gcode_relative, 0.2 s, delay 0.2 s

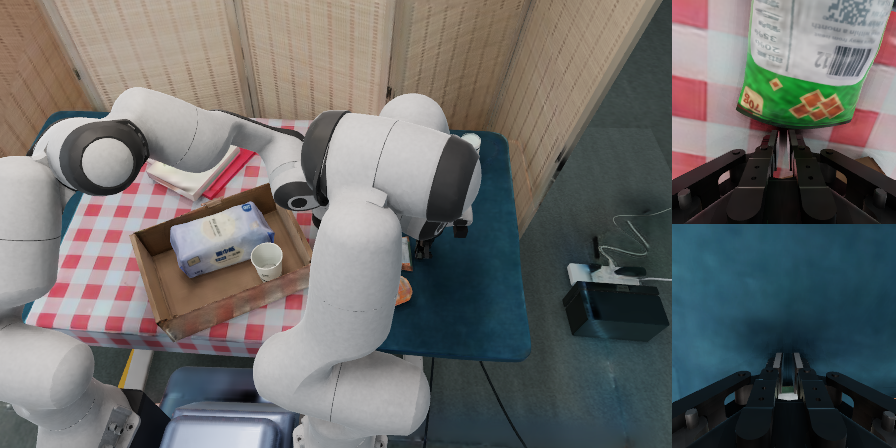R 443 -418 20, 0 2 -100, -100 -4 0, 10. L 443 -179 22, -2 12 -99, -98 -20 0, 10. Camera -236 -262 1065, 58 4 -81, 7 -100 0

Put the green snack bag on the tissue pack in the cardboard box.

T1 G91 G1 X-0.1 Y2.2 Z0.0 A0.0 B0.0 C0.0 S9.6
T2 G91 G1 X-1.0 Y-4.7 Z0.0 A-1.7 B-0.2 C-2.1 S10.4
